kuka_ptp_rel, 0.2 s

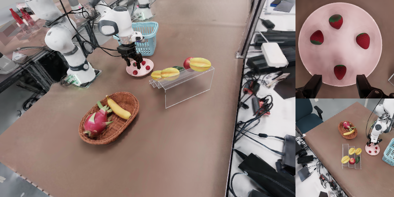R joints 22 -7 -1 -161 -1 154 -61, 348 133 72, 0 0 -100, 99 -12 0, 63. Camera 880 -591 706, -38 57 -73, 90 41 -15

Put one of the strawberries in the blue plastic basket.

PTP_REL {A1 -0.09, A2 0.23, A3 0.07, A4 -0.40, A5 -0.04, A6 0.98, A7 0.46}
GRIP(48.0)
